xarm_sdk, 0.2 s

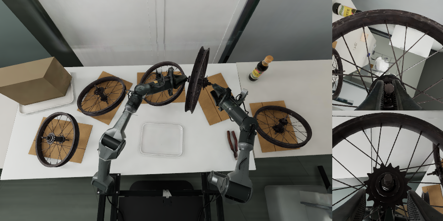R 388 -255 400, 85 50 -18, -16 -7 -98, 44. L 463 -121 378, 34 -93 -11, 33 1 95, 9. Camera 0 -10 1193, 34 -2 -94, -3 -100 1
right.set_servo_cartesian([387.9, -255.4, 400.0, -100.1, 1.2, -59.8])
right.set_gripper_position(376)
left.set_servo_cartesian([462.7, -121.4, 377.7, 96.6, 17.9, 22.3])
left.set_gripper_position(80)

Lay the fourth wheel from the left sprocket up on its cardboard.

right.set_servo_cartesian([403.9, -249.6, 396.3, -99.9, 1.0, -59.9])
right.set_gripper_position(374)
left.set_servo_cartesian([462.7, -121.4, 377.7, 96.6, 17.8, 22.4])
left.set_gripper_position(0)
